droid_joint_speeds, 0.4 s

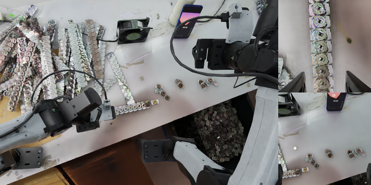R joints -12 76 98 -83 -6 -12, 275 -318 320, 50 0 -87, 3 -100 2, 98. L joints -59 86 42 -22 9 20, 139 -5 44, 7 -42 -91, -99 -16 -1, 48. Camera 73 -45 756, 20 -16 -97, -4 -99 16

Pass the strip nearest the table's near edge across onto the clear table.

[0.00, 0.00, 0.00, 0.00, 0.00, 0.00, 0.00, -0.04, 0.17, -0.03, 0.24, -0.02, -0.02, 0.53]
